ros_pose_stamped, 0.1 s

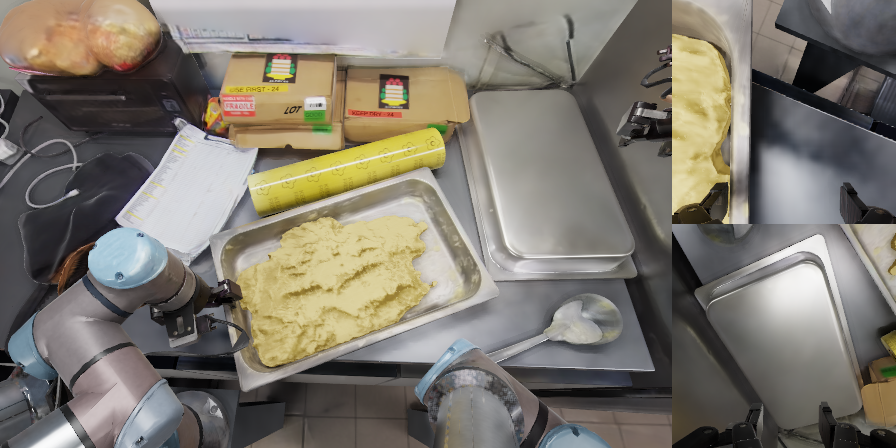R 423 -416 355, 45 -16 -88, 34 94 0, 48. L 220 278 61, 0 0 -100, -37 93 0, 88. Camera 81 2 769, 43 4 -90, 4 -100 -3
right_pose: {position: {x: 0.4232, y: -0.4157, z: 0.3552}, orientation: {x: 0.166, y: 0.954, z: -0.043, w: 0.246}}
right_gripper: {position: 0.0479}
left_pose: {position: {x: 0.2204, y: 0.2783, z: 0.0612}, orientation: {x: 0.186, y: -0.983, z: 0.001, w: 0.000}}
left_gripper: {position: 0.0876}

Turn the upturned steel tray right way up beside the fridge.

right_pose: {position: {x: 0.4308, y: -0.4271, z: 0.3423}, orientation: {x: 0.192, y: 0.949, z: -0.050, w: 0.244}}
right_gripper: {position: 0.0402}
left_pose: {position: {x: 0.2223, y: 0.2752, z: 0.0798}, orientation: {x: 0.186, y: -0.983, z: 0.000, w: -0.001}}
